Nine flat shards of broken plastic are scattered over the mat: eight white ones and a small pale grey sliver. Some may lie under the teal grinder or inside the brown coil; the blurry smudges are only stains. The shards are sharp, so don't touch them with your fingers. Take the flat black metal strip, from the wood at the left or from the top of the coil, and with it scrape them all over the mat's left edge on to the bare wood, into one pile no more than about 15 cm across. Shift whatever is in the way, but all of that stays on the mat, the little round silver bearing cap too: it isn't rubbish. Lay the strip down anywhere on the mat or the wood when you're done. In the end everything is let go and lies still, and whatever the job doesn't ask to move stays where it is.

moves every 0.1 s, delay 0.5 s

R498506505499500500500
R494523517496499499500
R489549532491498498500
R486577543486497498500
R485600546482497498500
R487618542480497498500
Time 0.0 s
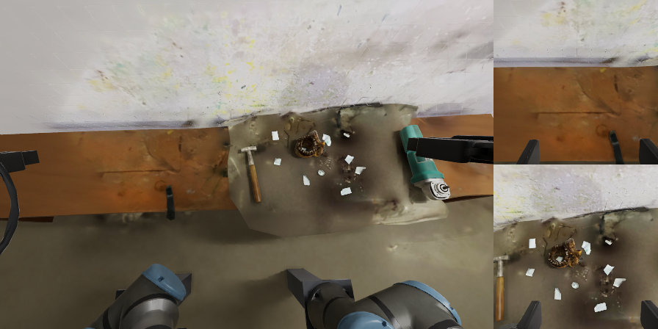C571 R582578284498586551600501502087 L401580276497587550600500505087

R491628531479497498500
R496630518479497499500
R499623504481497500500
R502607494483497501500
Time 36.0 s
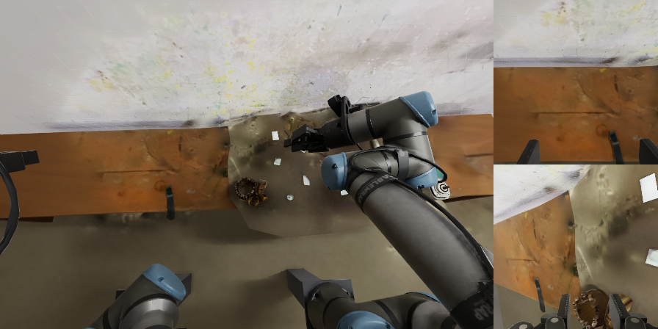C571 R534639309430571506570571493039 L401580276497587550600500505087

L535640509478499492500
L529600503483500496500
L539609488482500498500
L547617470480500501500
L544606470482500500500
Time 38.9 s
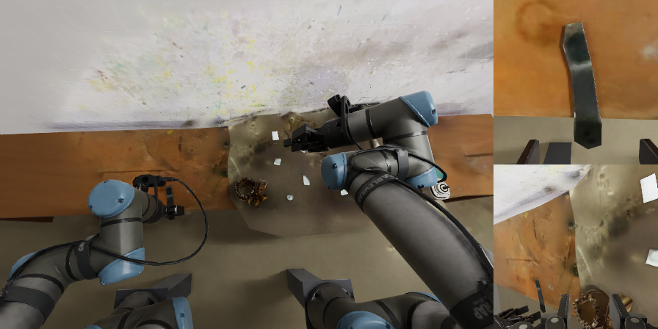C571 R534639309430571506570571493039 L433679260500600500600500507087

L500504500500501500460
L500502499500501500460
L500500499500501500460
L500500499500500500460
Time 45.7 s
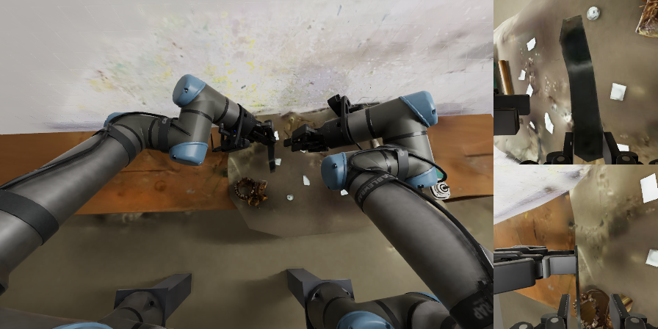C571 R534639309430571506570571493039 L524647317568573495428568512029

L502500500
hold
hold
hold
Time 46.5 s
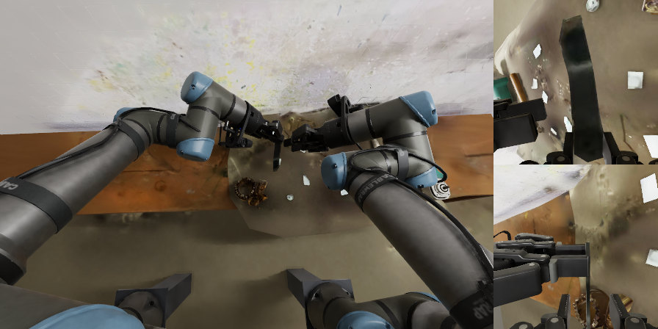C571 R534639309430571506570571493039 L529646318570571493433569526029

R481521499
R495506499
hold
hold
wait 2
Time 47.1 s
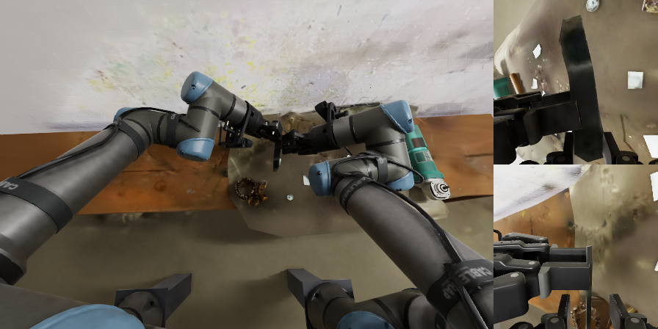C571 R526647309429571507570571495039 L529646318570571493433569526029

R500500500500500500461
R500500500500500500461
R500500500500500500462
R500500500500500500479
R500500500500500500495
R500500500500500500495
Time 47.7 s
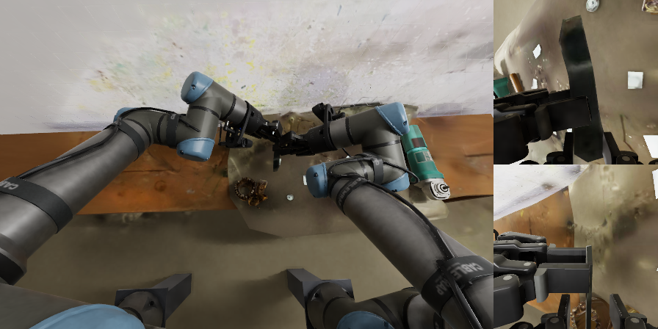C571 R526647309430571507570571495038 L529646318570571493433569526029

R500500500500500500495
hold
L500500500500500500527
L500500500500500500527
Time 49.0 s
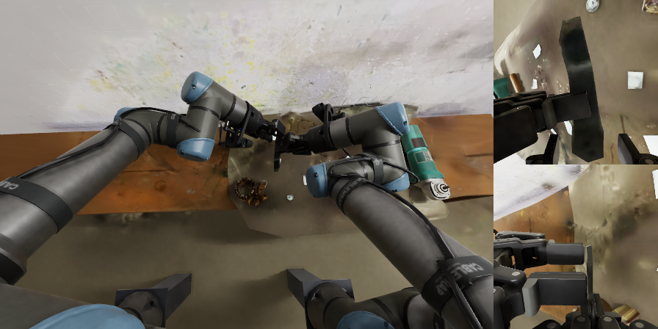C571 R526647309430571507570571495005 L529646318570571493433569526056

L480477502
L494491501
hold
hold
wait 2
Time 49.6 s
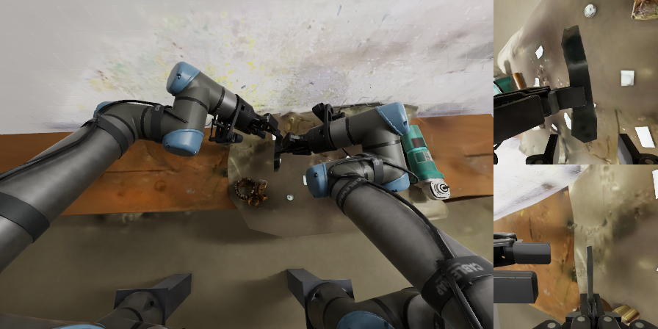C571 R526647309430571507570571495005 L521638319570571493433569526056

L489500504498497501500
L457504516491489502500
L413508528481478505500
L373510531472468506500
L350508522466462505500
L398504511477474502500
L398502499476473501500
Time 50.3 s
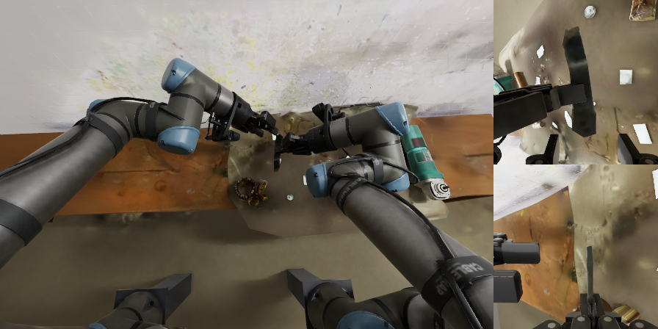C571 R526647309430571507570571495005 L517638320570571494431569521056

L394499488474472500500
L367497478467464498500
L399494474473472497500
L437495480483481497500
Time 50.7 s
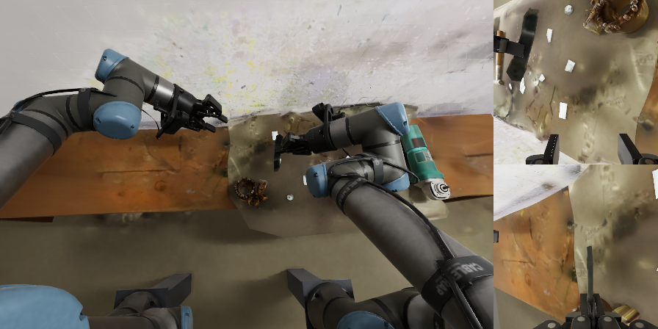C571 R526647309430571507570571495005 L470641328569573496431564467056

L472497490492492499500
L493500497
hold
hold
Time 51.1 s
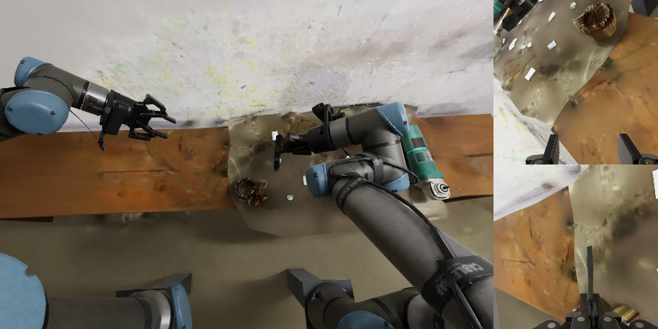C571 R526647309430571507570571495005 L433640321572569497451547427056

hold
R507504503501501498495
R525514510501503493495
R554527518501506486495
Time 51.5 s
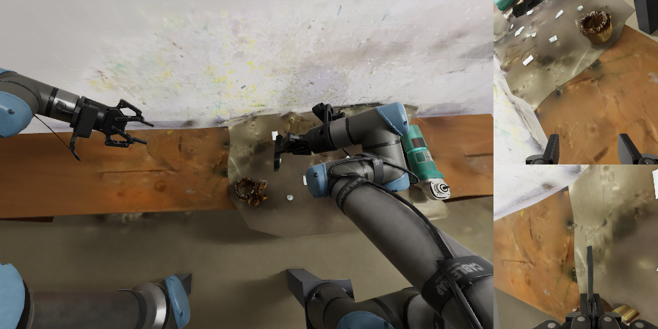C571 R526647309430571507570571495005 L426639318573568497457543420056

R582539522500509479495
R606546520499509474495
R623548512496509471495
R634545500494507470495
R634538487491506471495
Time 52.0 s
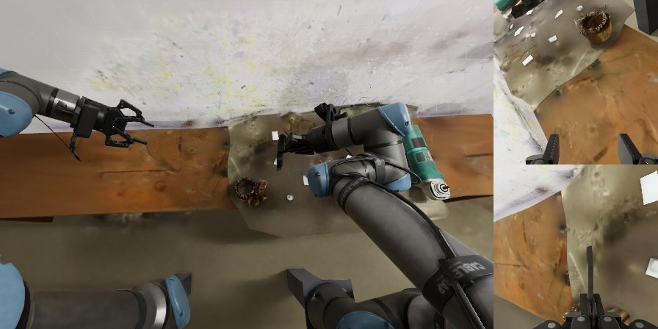C571 R534652312435576510575565494005 L426640318573568497457543420056

R626530477490504473495
R609522472489503477495
R585515473491502483495
R553508481493501490495
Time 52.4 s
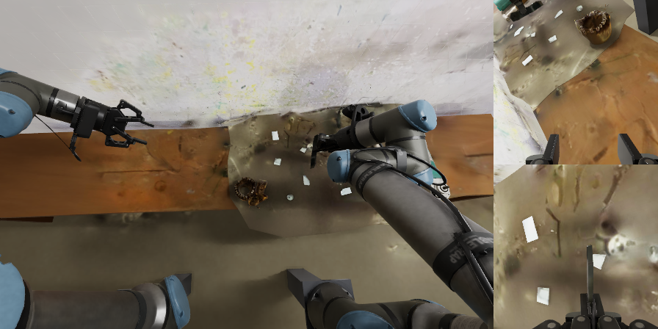C571 R576668318466593513592536483005 L426640318573568497457543420056

R524503491497500496495
R506501498
hold
hold
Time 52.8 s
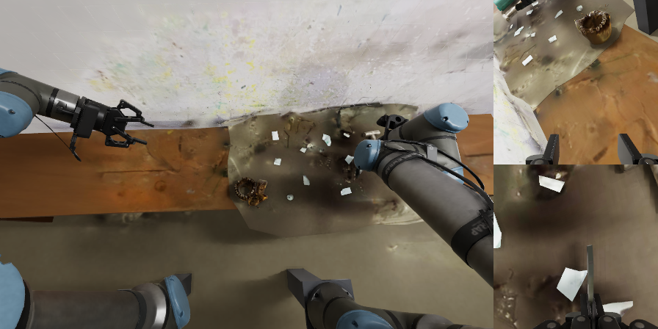C571 R617677310496600502597504477005 L426640318573568497457543420056

hold
R500503501500498500495
R501508504500495500495
R501510505500494500495
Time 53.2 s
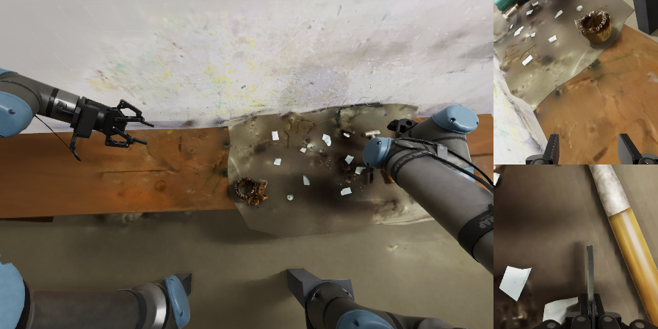C571 R623678308500600500597500476005 L426640318573568497457543420056

R501507504500496500495
R500502502
hold
hold
hold
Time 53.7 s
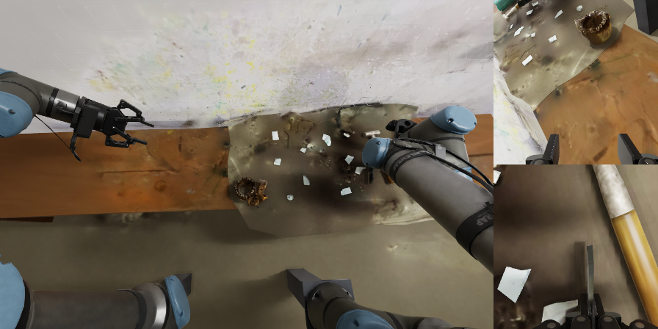C571 R623680308500600500598500481005 L426640318573568497457543420056

R500499501500500499514
hold
hold
R500500501500500500492
R500500500500500500488
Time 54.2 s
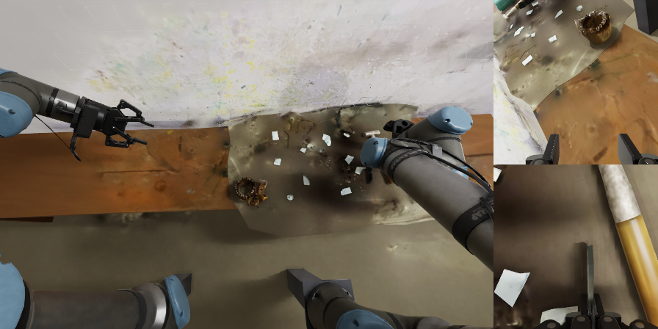C571 R623680309500600500598500482005 L426640318573568497457543420056

R500500500500500500489
R500501499500500500492
R500501500500500500493
R500501500500500500493
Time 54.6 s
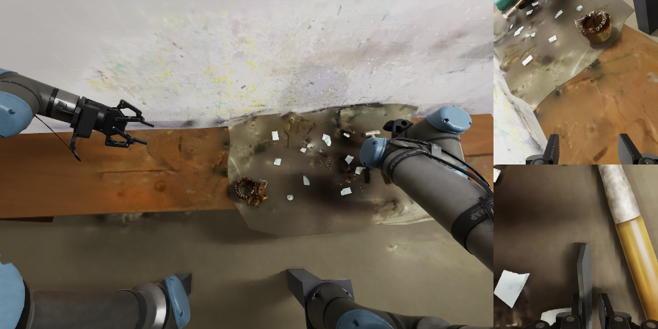C571 R623680309500600500598500482018 L426640318573568497457543420056

R500501500500500500495
R500501500500500500495
R500501500500500500495
hold
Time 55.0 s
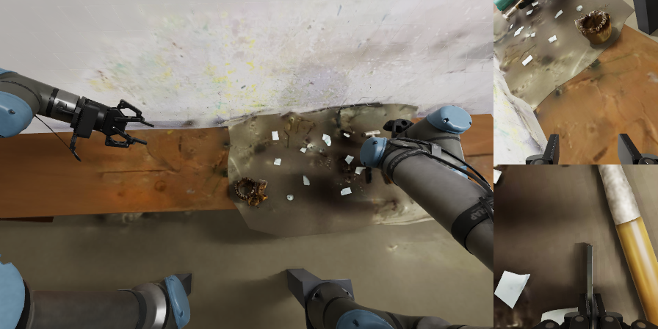C571 R623680309500600500598500482005 L426640318573568497457543420056

R499500499
R499499500
R496499500
R493499501
R488499502
R485499503
R483499504
R486499503
R486499503
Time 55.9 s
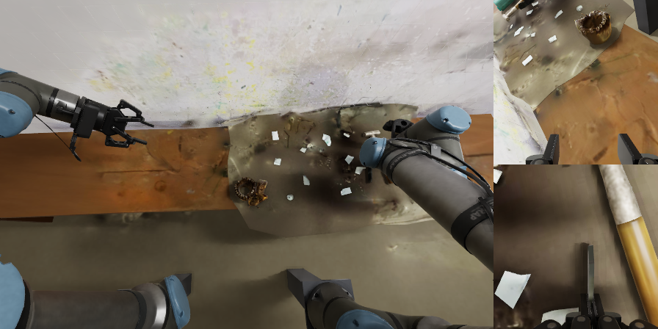C571 R622680309500600500598500482005 L426640318573568497457543420056

R485499503
R482499504
R485499503
R485499503
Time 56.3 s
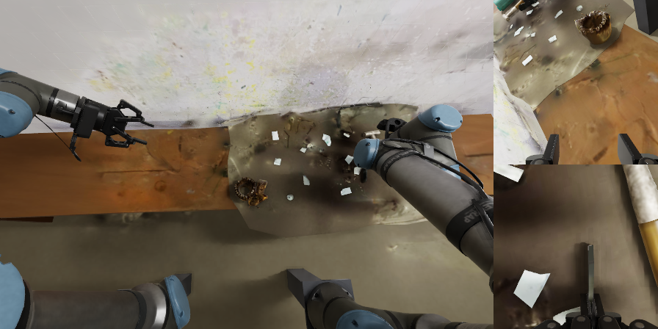C571 R617680310500600500598500482005 L426640318573568497457543420056

R485499504
R483499504
R486499503500499500495
R486499503
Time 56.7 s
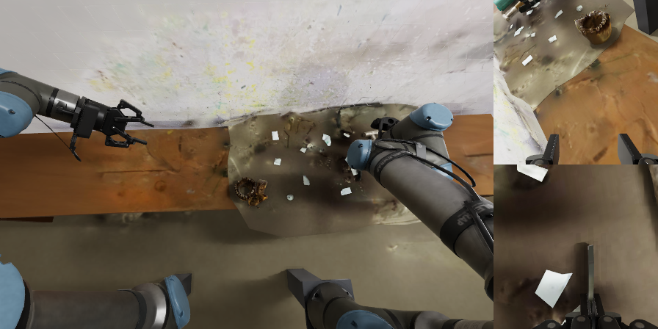C571 R611680311500600500598500482005 L426640318573568497457543420056

R485499503
R483499504
R485499503
R485499503
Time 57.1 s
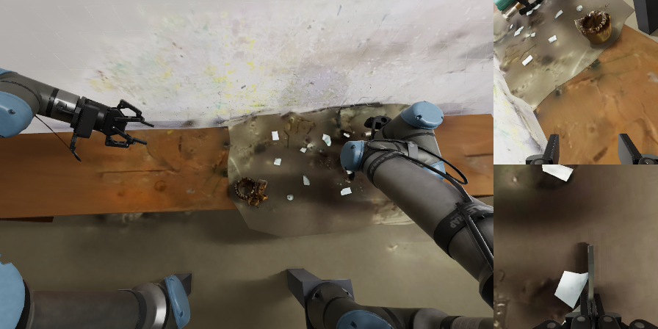C571 R606681312500600500598500482005 L426640318573568497457543420056

R485499503
R483499503
R486499503
R485499503500499501495
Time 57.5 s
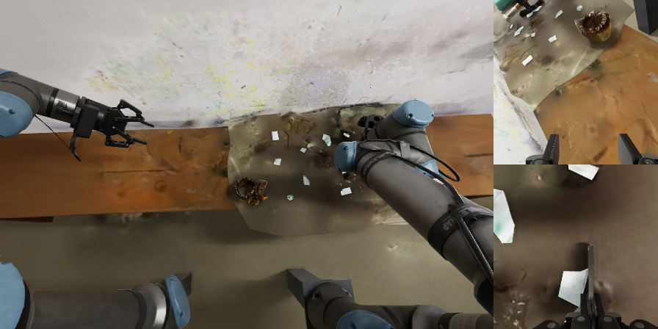C571 R601681313501600500599499483005 L426640318573568497457543420056

R485499503
R483499504
R485499504
R485499504
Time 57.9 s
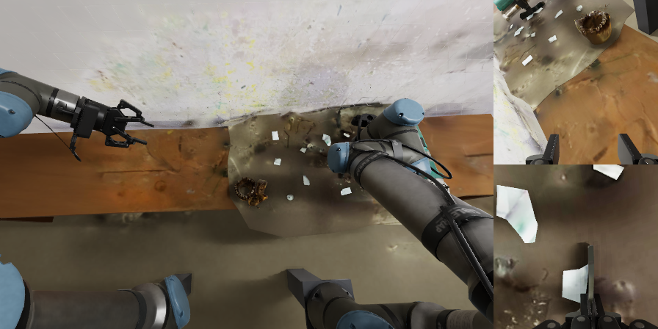C571 R596681314501600500599499483005 L426640318573568497457543420056

R485499504
R483499504501499500495
R485499504
R485499503
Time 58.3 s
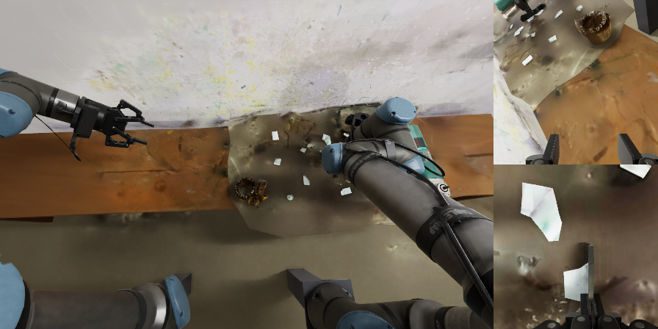C571 R590681315500600499599500484005 L426640318573568497457543420056

R485499503
R483499503
R486499503
R486499503500499500495
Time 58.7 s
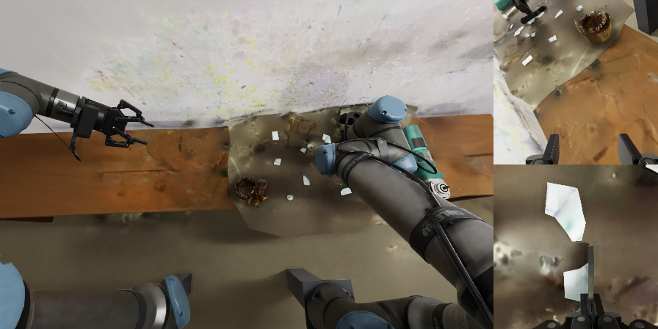C571 R585681316500600500599500485005 L426640318573568497457543420056

R485499504
R482499504
R485499504
R485500503
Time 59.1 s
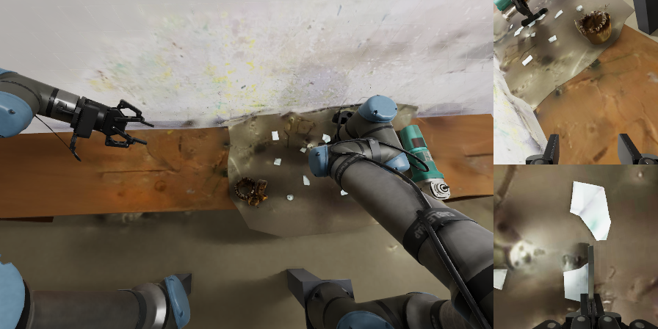C571 R580681316500600500599500485005 L426640318573568497457543420056

R485500503500499500495
R483500503
R485499503
R485499503
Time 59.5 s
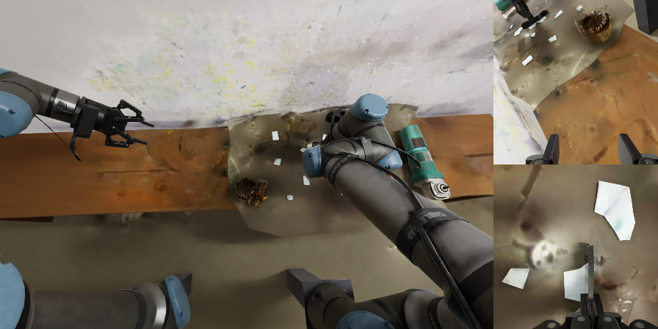C571 R574680317500600500599500485005 L426640318573568497457543420056

R485499504500499500495
R483500504
R485500503
R485500503500499500495
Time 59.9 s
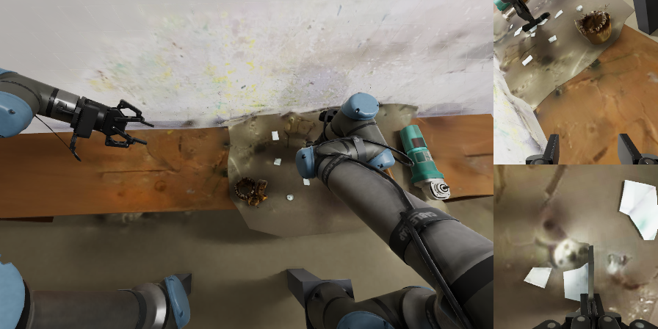C571 R569681318500600500599500486005 L426640318573568497457543420056

R485499503
R483499503
R485499502501499500495
R485500503
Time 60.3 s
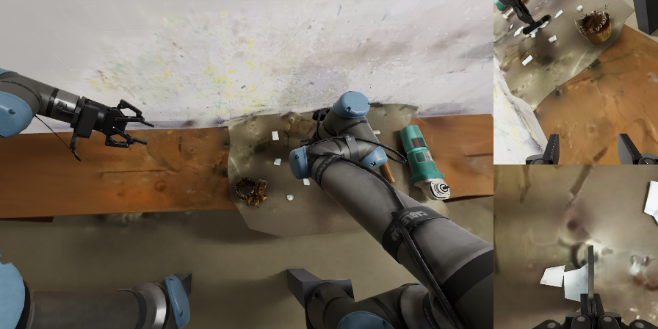C571 R564681318500600499599500487005 L426640318573568497457543420056

R485500503
R483500503500499500495
R485499503
R485499503
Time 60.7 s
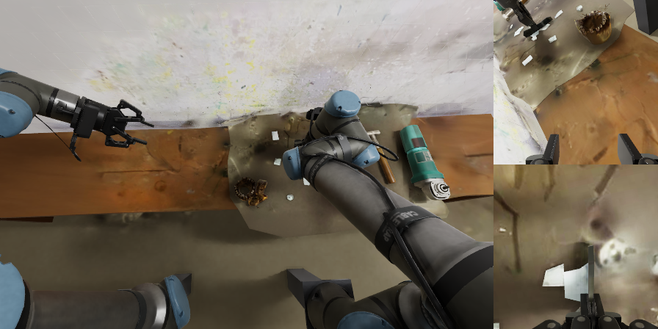C571 R559680319500600499599500488005 L426640318573568497457543420056

R485499502500499500495
R483500502
R485500502
R487499503
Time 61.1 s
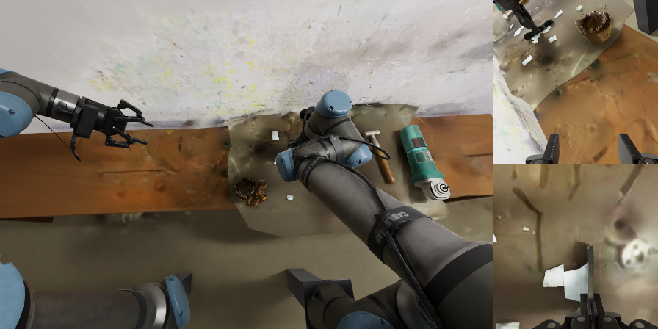C571 R553681320500600500599500490005 L426640318573568497457543420056

R488499502500499500495
R488499502
R489500501
R490500502
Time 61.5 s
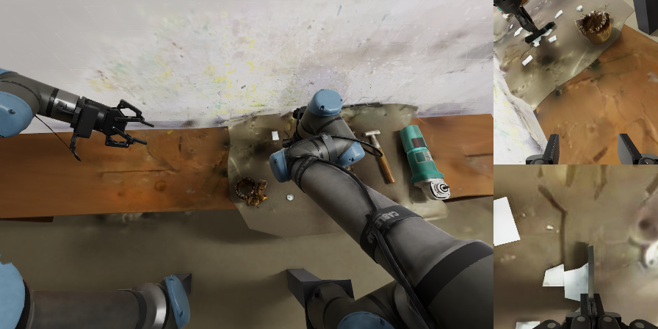C571 R548681320500600500600500491005 L426640318573568497457543420056

R492499502
R493499502
R494499501500499500495
R494500501
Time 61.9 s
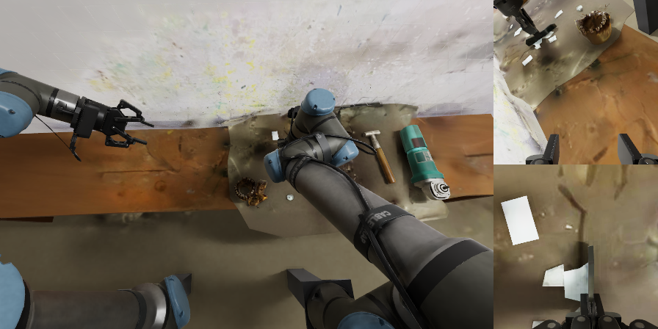C571 R544681321500600500600500491005 L426640318573568497457543420056

R494499501
R494499501
R494499501
R495500501
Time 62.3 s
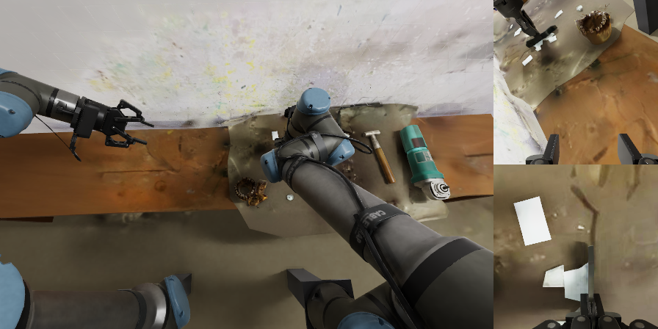C571 R542681321500600500600500492005 L426640318573568497457543420056

R496500501
R496499501
R496499501
R496499501
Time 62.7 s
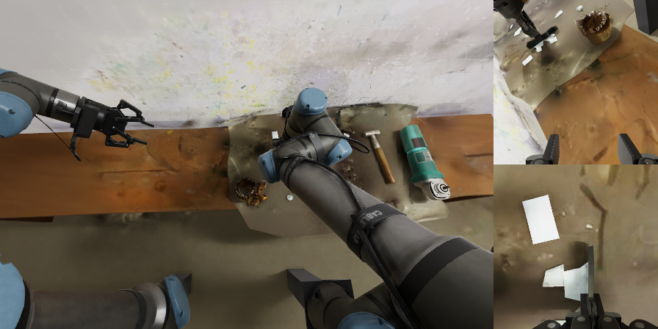C571 R540680321501600500600499492005 L426640318573568497457543420056

R496500501
R496499501
R496499501
R496499501
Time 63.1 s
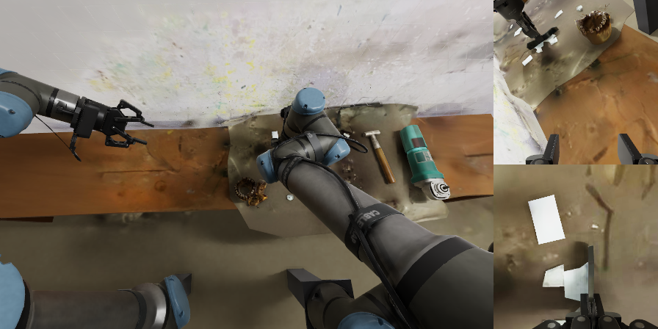C571 R539681321501600500600499492005 L426640318573568497457543420056

R496499501
R496500501
R496500501
R497500501
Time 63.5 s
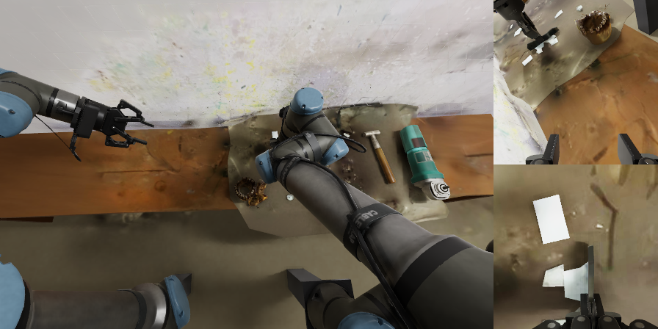C571 R538681321501600500600499492005 L426640318573568497457543420056

R498499501
hold
hold
hold
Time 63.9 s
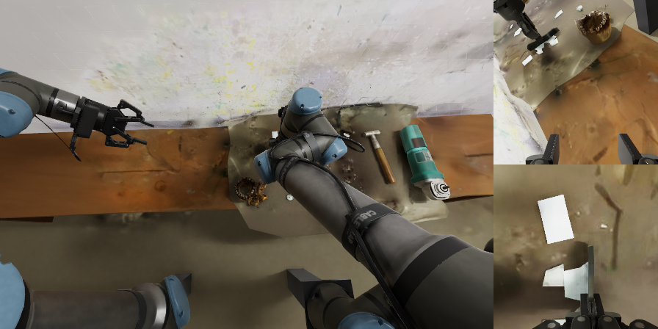C571 R537681321501600500600499492005 L426640318573568497457543420056

hold
R494500501500499500495
R488500501
R483500502
R486500501
R486500501
R486500501
R483500502
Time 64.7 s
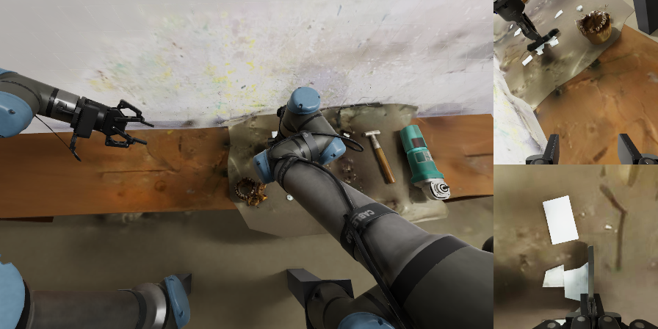C571 R535680321500600500600500493005 L426640318573568497457543420056

R486500502500499500495
R486500501
R486500501
R483500501
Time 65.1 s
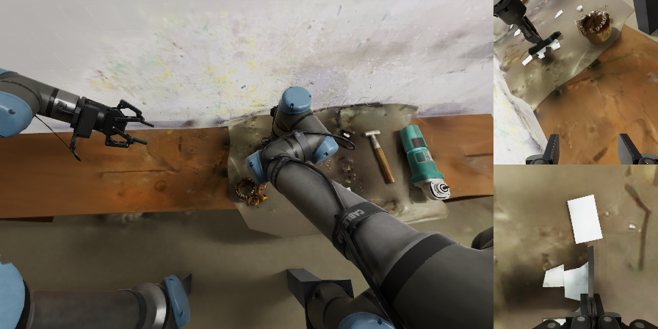C571 R529680322500600500600500493005 L426640318573568497457543420056

R486500501
R486500501
R486500501
R483500502
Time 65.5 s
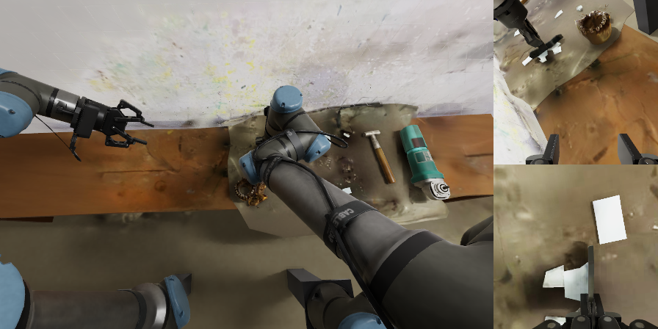C571 R524680322500600500600500494005 L426640318573568497457543420056

R486500501
R486500502
R486500501
R483500502
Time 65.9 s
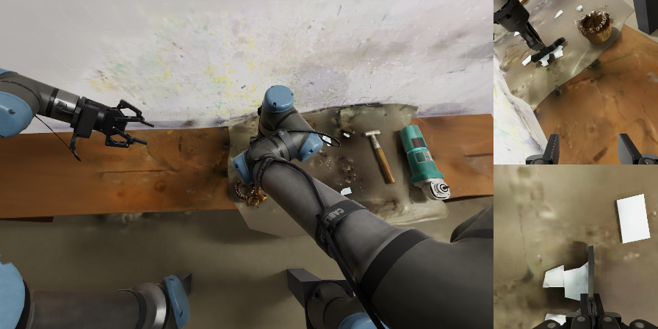C571 R519680322500600500600500494005 L426640318573568497457543420056

R486500501
R486500501500501500495
R486500501
R483500502
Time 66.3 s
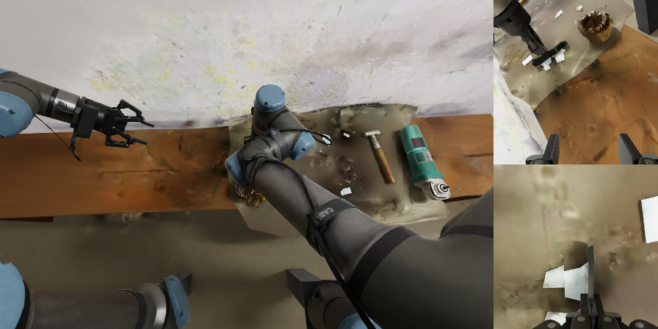C571 R513680323500600500600500494005 L426640318573568497457543420056

R486500502
R486500501
R486500501
R483500501500501500495
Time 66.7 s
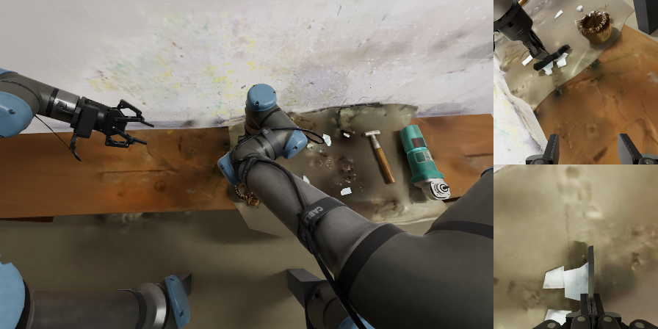C571 R508680323500600500600500493005 L426640318573568497457543420056

R486500502
R486501501
R486500502
R484500501
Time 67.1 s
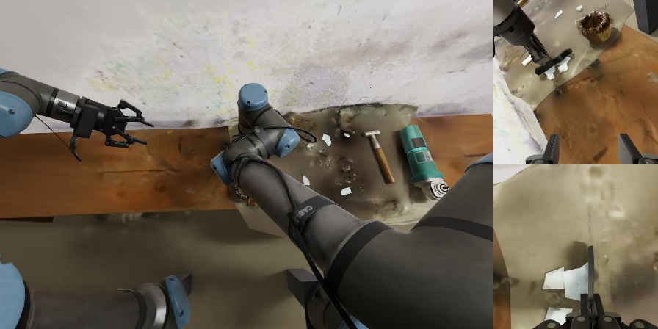C571 R503680324500600500600500493005 L426640318573568497457543420056

R486500502
R486501501
R485500502500501500495
R484500502
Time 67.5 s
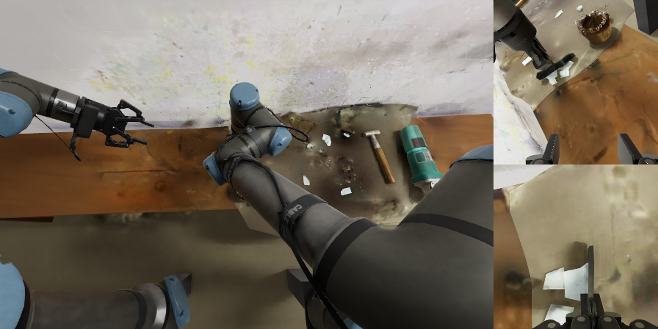C571 R497680324500600500600500492005 L426640318573568497457543420056

R486500502
R486500501
R485500501
R484500502
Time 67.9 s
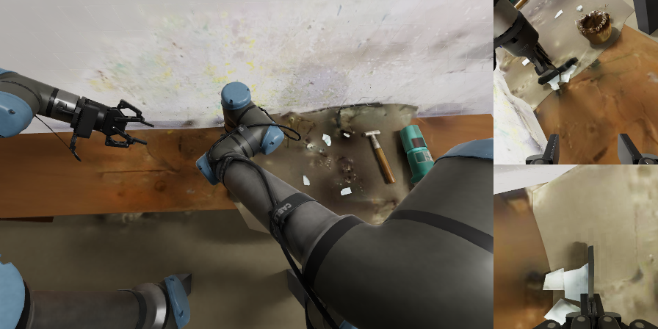C571 R492680324500600500600500492005 L426640318573568497457543420056

R486501502
R489501501
R491501501
R489501501500501500495
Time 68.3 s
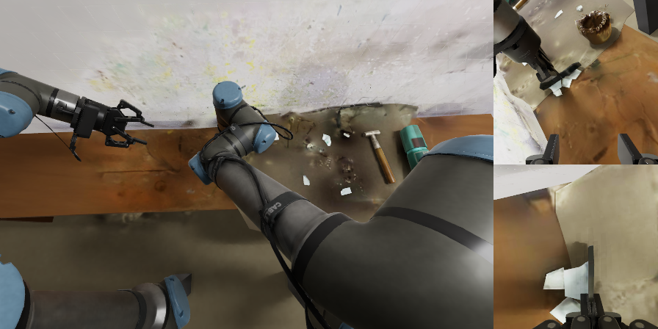C571 R487680325500600500600500491005 L426640318573568497457543420056

R486501502
R484501501
R486501501
R486501501
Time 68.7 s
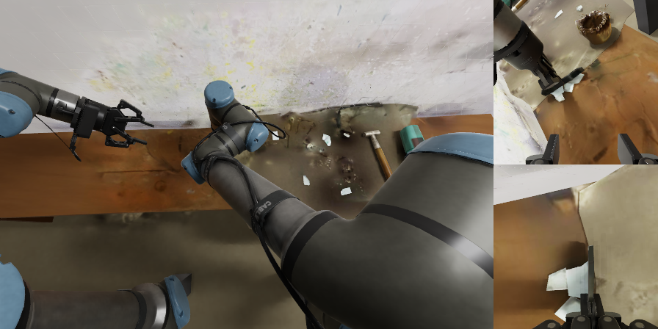C571 R482680325500600500600500491005 L426640318573568497457543420056

R486501502
R485501502
R486501501
R491501500
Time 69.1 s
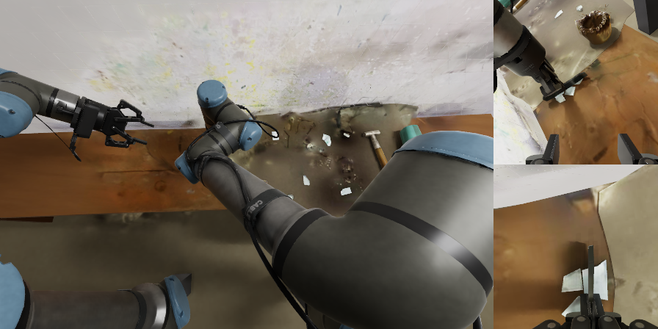C571 R477680326500600500600500491005 L426640318573568497457543420056

R495501500
R497501500
R498500500
hold
